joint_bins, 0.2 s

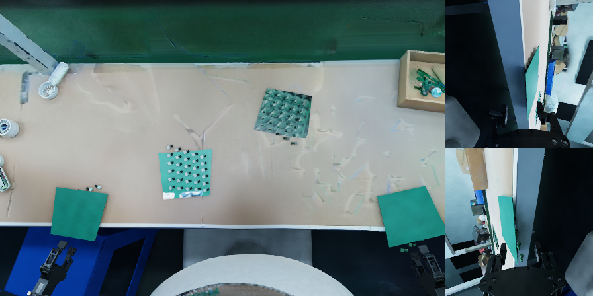R joints -69 6 37 -89 85 42 51, 66 -404 12, 91 17 -37, -36 -7 -93, 48. L joints 65 22 -37 -76 -86 47 -57, 76 455 11, 89 -28 -37, 37 -6 93, 50. Camera 162 1 853, 20 7 -98, 0 -100 -7

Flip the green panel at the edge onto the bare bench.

131 132 128 130 128 129 127 143 128 128 128 128 128 128 128 175
